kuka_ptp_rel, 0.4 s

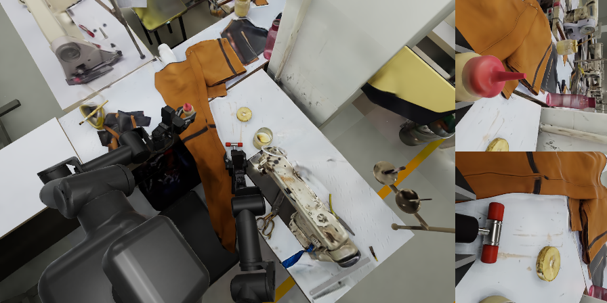R joints -28 -6 64 -75 -23 26 1, 403 199 28, 41 72 -57, 87 -50 0, 60. L joints 42 30 15 -115 39 4 19, 344 462 113, 88 30 -38, 32 -95 -1, 46. Camera 213 -2 1038, 16 22 -96, 80 -60 0

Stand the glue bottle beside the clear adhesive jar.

R: PTP_REL {A1 1.23, A2 -4.75, A3 -0.78, A4 -11.04, A5 -1.65, A6 5.78, A7 -2.07}
R: GRIP(62.1)
L: PTP_REL {A1 -13.96, A2 0.14, A3 -12.71, A4 0.57, A5 -3.99, A6 7.49, A7 4.66}
L: GRIP(0.0)
